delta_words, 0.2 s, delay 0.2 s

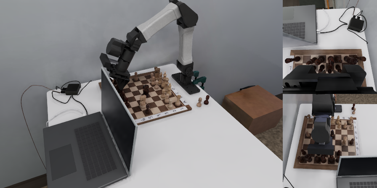R -103 566 773, -45 88 -17, -35 0 94, 28. Camera 644, 0 62 78, 100 0 0

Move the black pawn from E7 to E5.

R right 1 down 26 away 1 tipaway 0 open 1
